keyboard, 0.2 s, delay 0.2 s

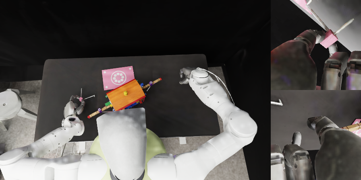R 308 1093 463, -15 99 -5, -26 -9 -96, 24, tips -41 -76 199, -37 -105 197, -20 -74 103, 1 -77 96, 20 -84 87. L -338 1152 342, 38 61 69, -89 4 46, 14, tips -41 82 195, -41 105 196, -20 74 102, 0 76 96, 18 82 86. Camera 1217, 1 94 33, 100 -1 0

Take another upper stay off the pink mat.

R> d12 f3 w2 e2 l1 z2 L> x14
